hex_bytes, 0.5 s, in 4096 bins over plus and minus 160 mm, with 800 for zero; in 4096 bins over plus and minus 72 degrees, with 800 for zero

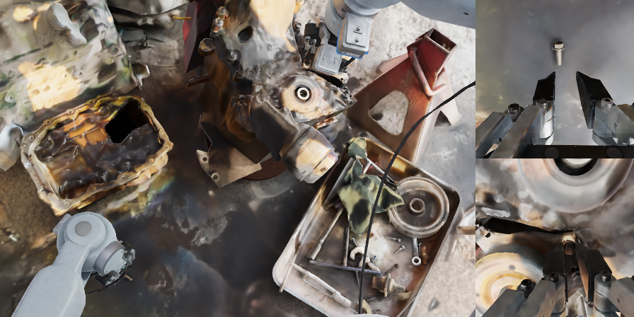R 142 842 582, -21 96 17, -96 -23 14, 13. L -247 1121 222, 1 100 3, 57 -3 82, 20. Camera 1195, 0 92 40, 100 0 0

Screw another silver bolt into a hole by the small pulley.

800800800800800800FFF8167C58618247F37CDCE5
